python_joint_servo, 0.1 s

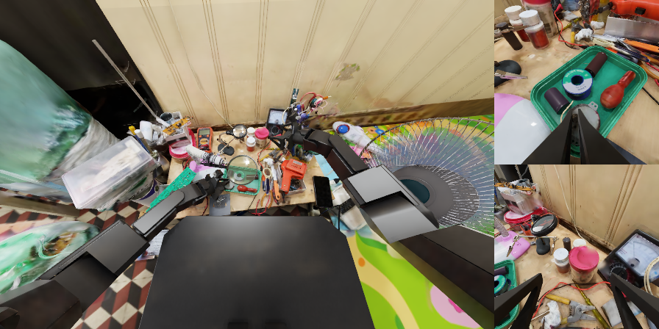R joints -28 22 27 -65 -26 38 15, 654 -111 172, 58 72 -39, 78 -62 1, 85. L joints 4 -31 -37 83 16 -20 -8, 469 120 48, 54 -64 -54, -79 -61 -7, 7. Torso joints 327. Base. Camera 217 23 646, 50 0 -87, 0 -100 0
right.servo_j([-0.483, 0.390, 0.479, -1.141, -0.451, 0.658, 0.255])
right.gripper.move(0.085)
left.servo_j([0.061, -0.538, -0.648, 1.443, 0.275, -0.348, -0.148])
left.gripper.move(0.007)
torso.move(0.327)
base.move(0.000, 0.000, 0.000)

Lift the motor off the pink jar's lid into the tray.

right.gripper.move(0.086)
left.servo_j([0.072, -0.526, -0.648, 1.453, 0.290, -0.336, -0.227])
left.gripper.move(0.000)
